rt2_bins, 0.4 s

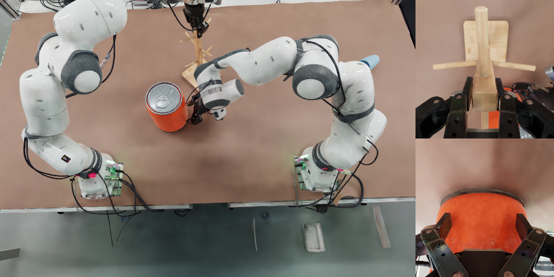R 254 91 51, 1 69 -72, -100 2 0, 84. L 510 22 323, 0 -1 -100, -75 -66 1, 26. Camera -248 -16 1137, 32 1 -95, -3 -100 -2

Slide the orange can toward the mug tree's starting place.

0 127 96 141 128 128 128 0 127 128 125 128 128 128 53
